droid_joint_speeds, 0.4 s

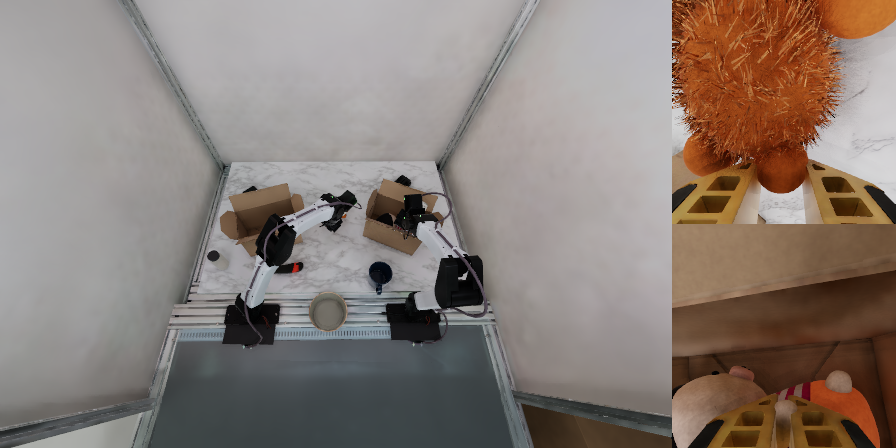R joints 6 82 52 -28 9 35, 351 -301 102, 52 -11 -85, -49 -85 -20, 4. L joints -43 129 106 -60 -21 -1, 374 25 53, 32 17 -93, -60 -73 -34, 22. Camera -157 1 984, 49 -1 -87, -1 -100 1

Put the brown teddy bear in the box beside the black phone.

[0.00, 0.00, 0.00, 0.00, 0.00, 0.00, 1.00, 0.00, 0.00, 0.00, 0.01, 0.00, 0.00, 1.00]
